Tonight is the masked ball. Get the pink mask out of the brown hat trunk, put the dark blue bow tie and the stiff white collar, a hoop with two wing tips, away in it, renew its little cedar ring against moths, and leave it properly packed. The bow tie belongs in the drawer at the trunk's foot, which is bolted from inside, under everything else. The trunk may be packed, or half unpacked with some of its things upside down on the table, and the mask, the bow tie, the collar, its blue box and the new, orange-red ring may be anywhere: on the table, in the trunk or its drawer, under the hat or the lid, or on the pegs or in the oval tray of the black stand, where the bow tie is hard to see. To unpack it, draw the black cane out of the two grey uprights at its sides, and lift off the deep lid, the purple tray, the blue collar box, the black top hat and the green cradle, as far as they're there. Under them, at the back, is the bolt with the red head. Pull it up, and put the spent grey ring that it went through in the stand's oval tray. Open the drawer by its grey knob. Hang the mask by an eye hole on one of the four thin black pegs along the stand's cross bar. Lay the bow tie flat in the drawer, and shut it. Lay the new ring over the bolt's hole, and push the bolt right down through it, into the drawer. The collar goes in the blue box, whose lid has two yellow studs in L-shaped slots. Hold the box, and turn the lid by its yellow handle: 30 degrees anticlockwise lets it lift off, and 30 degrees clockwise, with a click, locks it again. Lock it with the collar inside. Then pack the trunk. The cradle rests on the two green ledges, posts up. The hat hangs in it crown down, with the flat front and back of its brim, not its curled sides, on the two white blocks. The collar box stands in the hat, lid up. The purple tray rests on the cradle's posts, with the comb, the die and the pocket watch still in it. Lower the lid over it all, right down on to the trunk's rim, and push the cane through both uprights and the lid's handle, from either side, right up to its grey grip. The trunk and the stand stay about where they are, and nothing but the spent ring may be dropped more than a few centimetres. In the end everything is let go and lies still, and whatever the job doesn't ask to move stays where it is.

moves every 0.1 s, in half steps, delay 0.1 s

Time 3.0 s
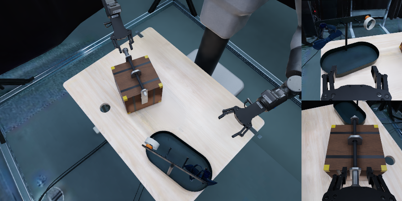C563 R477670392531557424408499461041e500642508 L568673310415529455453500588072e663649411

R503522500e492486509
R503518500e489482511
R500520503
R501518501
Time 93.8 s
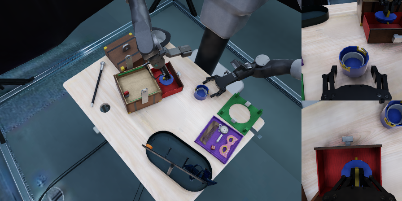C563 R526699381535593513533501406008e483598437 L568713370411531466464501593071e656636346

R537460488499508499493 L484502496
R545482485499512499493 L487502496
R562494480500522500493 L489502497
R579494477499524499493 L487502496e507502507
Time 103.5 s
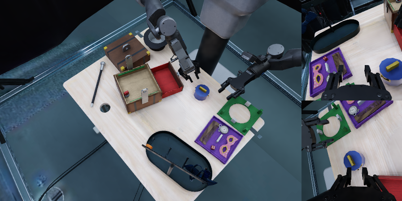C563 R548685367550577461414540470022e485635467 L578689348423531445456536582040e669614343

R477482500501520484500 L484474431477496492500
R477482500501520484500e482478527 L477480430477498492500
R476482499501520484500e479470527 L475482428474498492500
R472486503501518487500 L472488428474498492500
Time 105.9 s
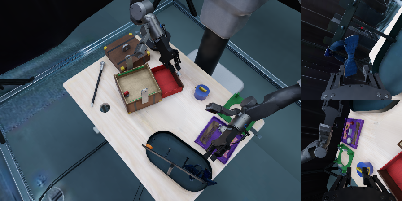C563 R529672369550557434438576519022e483630492 L552685283429505430476592530040e659628342

L493500479494498497500
L493500485
L494498486496500499500
L496498487
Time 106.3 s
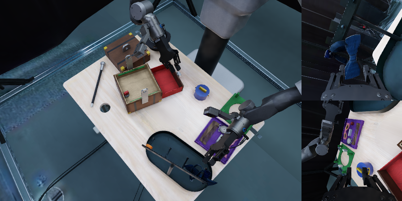C563 R529671369550557434438576519022e483630492 L550685280430504429477593528040e657630342

L496500487496500499500
L494500489
L496500493
L497500497
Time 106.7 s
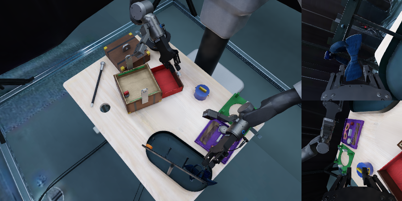C563 R529671369550557434438576519022e483630492 L550685279430503429478594526040e656631341

hold
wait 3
L487500487
L477502478
L483498480
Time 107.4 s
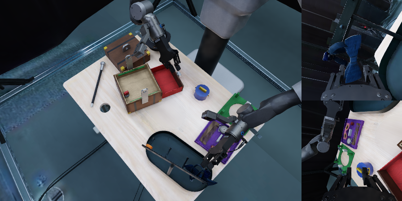C563 R529671369550557434438576519022e483630492 L547685277429504429478594527040e655632341

L486498483499500501495
L484500482497500500495
L486500486
L489500489
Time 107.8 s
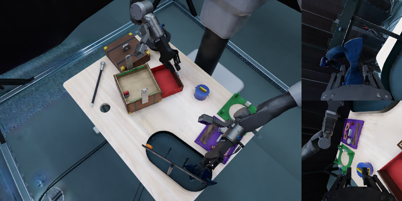C563 R529671369550557434438576519022e483630492 L545685273429502429478594525035e652634341

L490500490
L491498489
L490500490
L490500490
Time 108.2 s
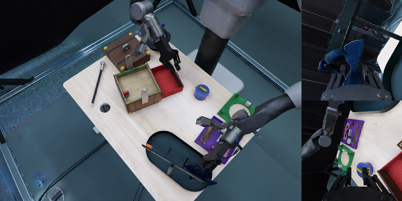C563 R529671369550557434438576519022e483630492 L542685271429503429478594525035e650635341

L490500490
L496498493500500500490
L497498497500500500490
L500500500500500500493
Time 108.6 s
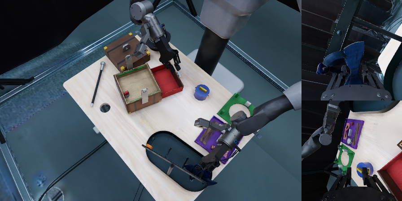C563 R529671369550557434438576519022e483630492 L541685270429503429478594525027e649636341

hold
hold
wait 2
L500500500500500500492
L500500500500500500492
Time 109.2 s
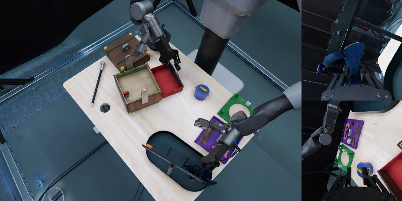C563 R529671369550557434438576519022e483630492 L541685270429503429478594525023e649636341

L500500500500500500495
hold
hold
hold
L500500500500500500478
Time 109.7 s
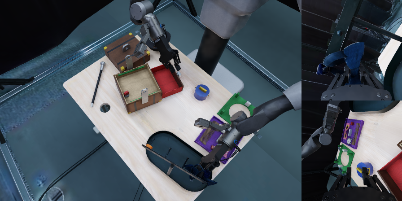C563 R529671369550557434438576519023e483630492 L541685270429503429478594525021e649636341

hold
L500500500500500500480
L500500500500500500481
L500500500500500500481
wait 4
L501494501
L501488504
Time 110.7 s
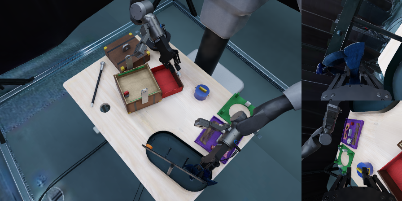C563 R529671369550557434438576519023e483630492 L542685271429503429478594526019e649635340

L501488504
L503490506
L506490508
L504492507
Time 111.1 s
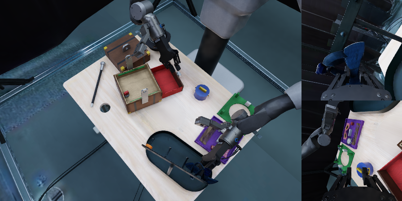C563 R529671369550557434438576519023e483630492 L542684272429503429478594526019e650634340

L506492506
L507490507
L507490507
L507492507
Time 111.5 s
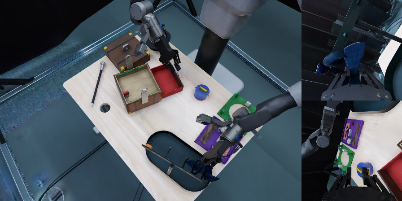C563 R529671369550557434438576519023e483630492 L543682274429503430478594526019e652633340

L510492507
L507494504
L509494506
L510494507
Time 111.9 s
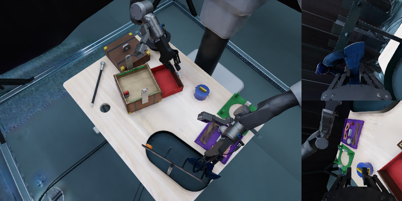C563 R529671369550557434438576519023e483630492 L544682276429503429478594526019e653632340

L510496504
L509496506
L509496508
L507498507
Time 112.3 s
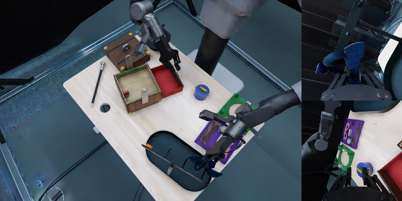C563 R529671369550557434438576519023e483630492 L546681277429503429478594526019e655631341

L507498507
L509498508
L507498507
L506498503
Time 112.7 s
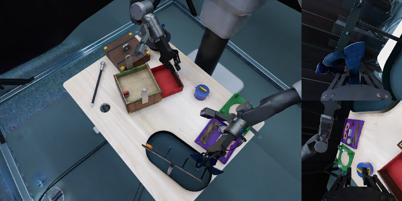C563 R529671369550557434438576519023e483630492 L547681279429503429478594526019e656630341

hold
hold
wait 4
R499496499500506494500 L512500523
R497494494501512490500 L524500544497502500490
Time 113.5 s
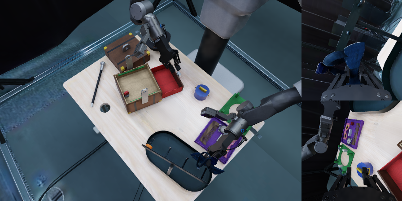C563 R529671368550556433440577520023e483630492 L548680280430502429478594525019e657629341

R494496494503514489500 L515504556491512497490
R494494494501512490500 L505506558486520494490
R494494494501512490500 L495502557480526495490
R494494494503514489500 L491502555477528495490
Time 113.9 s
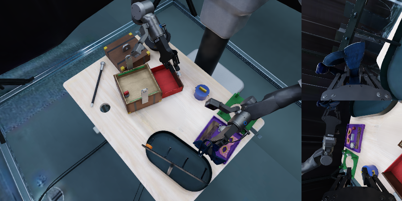C563 R528669367547552429449582527023e484631493 L549680293419495441483597515019e659627341

R494496494503514489500 L491504550477528495490
R494494494501514490500 L491502550477526495490
R496494496501514490500 L491502550477526495490
R496494496503512489500e514518508 L489500551476528496490
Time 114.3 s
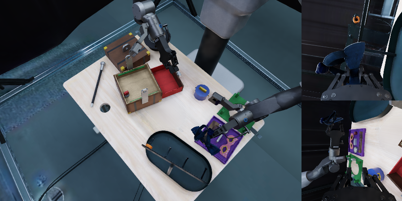C563 R526668365543550425459585533023e486633495 L546679305409489459488599501019e659626341

R496496496503512489505e516520507 L489500548474528495490
R497494492500512489505 L489500548476528493490
R499494493501512490500 L488500550477528495490
R499494493501512490500 L488500550476528496490e499502501
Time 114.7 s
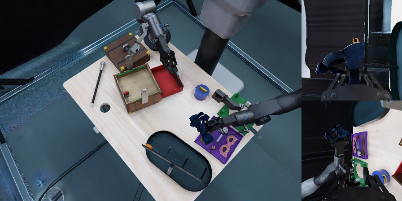C563 R526668364541548422468587536027e488635496 L544679314403488479490599487019e659625340

R500494492501512490500 L488500550476528496490
R501496493501510490500e518524501 L488500547477526495490
R503496491501508493500e523528500 L488498550476526496490
R501496490501510493500 L489498548476528496490
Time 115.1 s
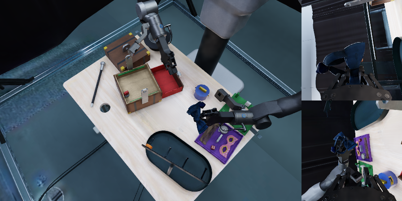C563 R525667362538546420476589540027e490638496 L542679325401489501489595472019e658625339

R503496489501508493500 L489498548477528495490
R507498490500506494500 L488498547476528496490
R508500489499506496500e521526493 L486498551476528496490
R511502489e524530490 L486498551476528496490
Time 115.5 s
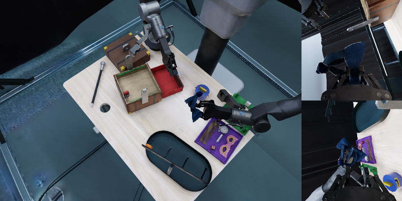C563 R526666360534545417482590541027e493642494 L539679337403495526484589457018e656623337

R514500486 L488496547479526496490
R510502487 L489496537482520496490
R507504490 L492496531484516496490
R504504496e515518493 L496498518493510499490
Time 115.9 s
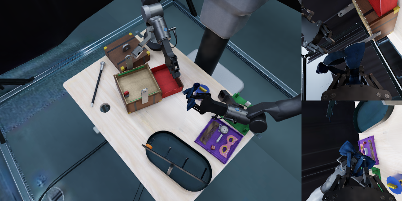C563 R528666357535544417482590540027e496645492 L538678344408501538480583449018e655622336

R504502496e520520494 L497500514493508499490
R504502496 L496502518491510497490
R503502494 L495500517493510499490
R501502496 L496500513494508500490
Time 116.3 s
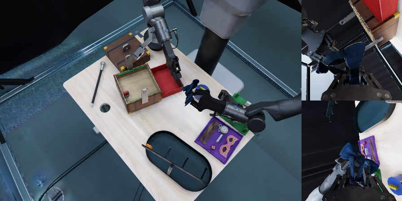C563 R529667356535544417482590540027e498648491 L537678347410504544477581445018e654622335

R503502497 L497500514496506499490
R503502497e517516494 L497500514494506497490
R504504496e521518493 L497500514494508497490
R503502497 L497502509496506499490
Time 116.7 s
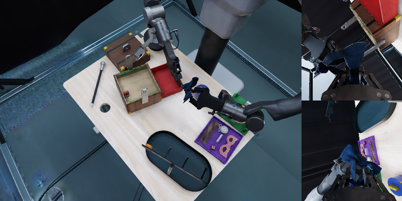C563 R530667356535544417482590540027e499649490 L537678350412507548475579444018e654621335

L497502506
L499502504
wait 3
R516500496510488501500
R530500493518476504500
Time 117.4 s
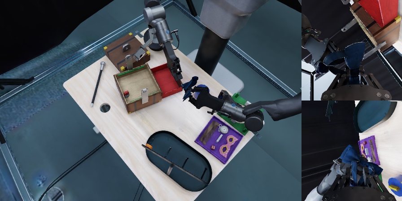C563 R531668356537547420481588543027e500650487 L536678350413507548475578443018e654621335

R530492484516474504496
R527496484514478506500e501506436
R514500491507488504500e515514462
R510498487500496500500
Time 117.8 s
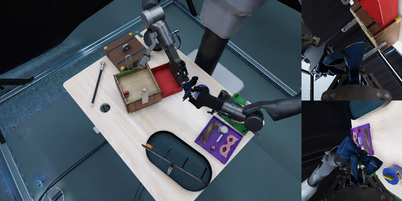C563 R537667354547555431471583547024e498650478 L536678350413507549475578443018e654621335

R506510489
R508506491
R507504493e525518486
R507504490e530522484
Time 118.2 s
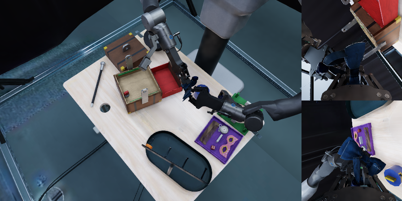C563 R538669352547556432470583548024e501652475 L536678350413507549475578443018e654621335

R508506491
R504508493
R506506491
R508506491e524514484
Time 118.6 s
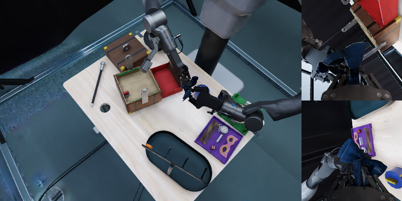C563 R539670350547556432471583548024e505655473 L536678350413507549475578443018e654621335

R507504493e527516487
R504502496501500499476
R501500499501500499476
R501496499500498500486
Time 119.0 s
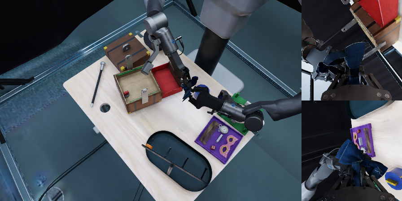C563 R540671350547557432471582549014e508656472 L536678350413507548475578443018e654621334

R501496499500498500487
R501496499499500499487
R501496499
R501496499
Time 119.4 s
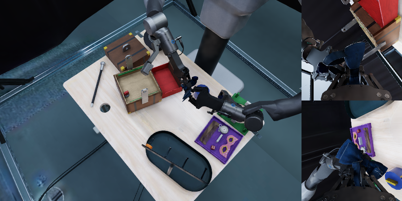C563 R540671350548556433471582549013e507656472 L536678350413507548475578443018e654621334

R501496499
R501496499
R501496499
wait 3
L500500500500500500514
L503500500500500500505
hold
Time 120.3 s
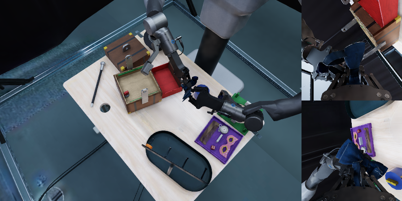C563 R540671349548556432471583548013e508656472 L536678350413507548475578443024e654621334

L503498503
hold
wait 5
L513500496
L521500490
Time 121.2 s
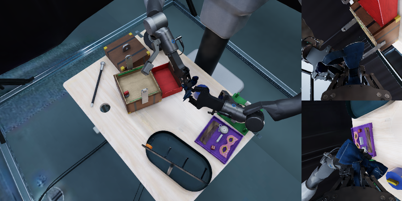C563 R540671349548556432472583548013e508656472 L537677350413507549474578444022e655620335

L537500477
R496502501 L551502466501496499500
R497504503e514508497 L543506461511488494500
R500504503501498501490e517510497 L529508467520482491500
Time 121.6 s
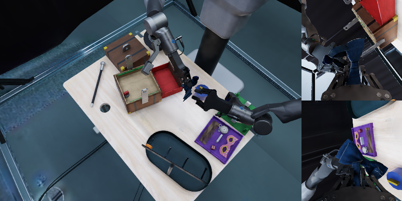C563 R539671349547556432471583548013e508656471 L545677345412505547476581446023e657617335

R496508516507494513490 L521508473524480490500
R486516528512492525490 L517510474525478491500
R485514533512490528490 L512512476528476491500
R486516534513490530490 L514512477530476490500
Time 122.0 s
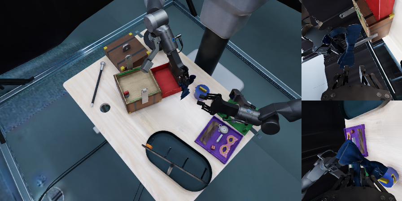C563 R537673354542566438459575552013e506655471 L548678340406503533489591460023e660615336

R486516534513490530490 L513512479528476488500
R488514535513488530490e450464496 L513512479528476488500
R486516534513490530490e442456496 L513510479530478490500
R482518536514490531490 L513510479530478490500
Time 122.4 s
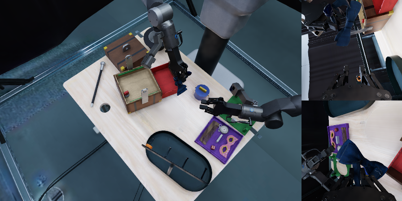C563 R533676360530579447441559555013e499650470 L550679336402504517500598480023e662612337

R486518534514488531490 L511510477528476491505
R486516534513488530490e459458488 L513510479530476490505
R486516534514488528490e440434486 L513512479530476490500
R481518537514490531490 L513510479528478491500
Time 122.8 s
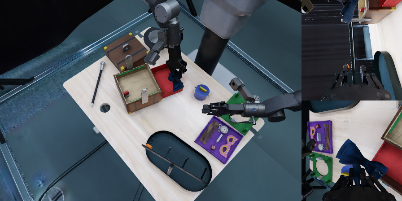C563 R530680367516589457427540556013e491641467 L552681331400508501508600502027e664610337

R481520534514490531490 L513510481528478491500
R482522536513488530490e452414472 L514510480528476488500
R479524536513488530490 L513512481528476488500
R478526537516490530490 L513510481528476491500
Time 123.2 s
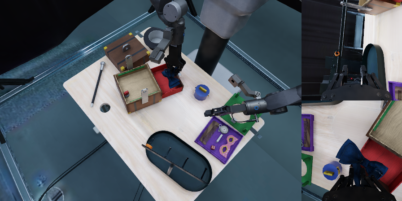C563 R526683373500594466418519553013e481626462 L554683327402516486512596525027e665606337

R482530533514492525490e480430461 L513510481527476493500
R482528527510492524490 L513510484523480491500
R487524521509492517490 L511508489515486493500
R493522516506494511490e497470480 L507506490511488494500
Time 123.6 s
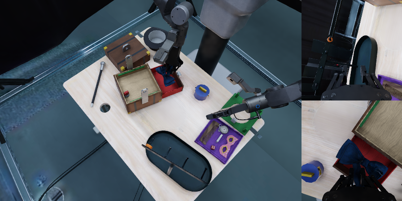C563 R523688378487595473413502550013e478616457 L556684324406524476512590542027e666603337

R490520513504496510490e497468480 L507506490510490496500
R490518513506498508490 L506504491508492497500
R493516510506498506490 L506504491506494497500
R494514509504498504490 L503502494506494497500
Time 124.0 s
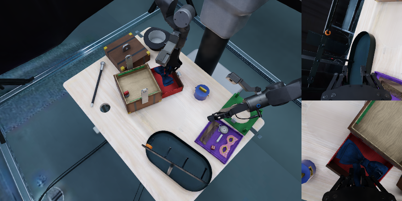C563 R522691380482595475413497549013e478612453 L557685323408527472511587549027e666602337

R494514509503498506490e500472483 L504504493506494497500
R494514509503498506490e500468480 L504502493504494499500
R492512509504498507490 L504502490504494499500
R496508507 L503502494
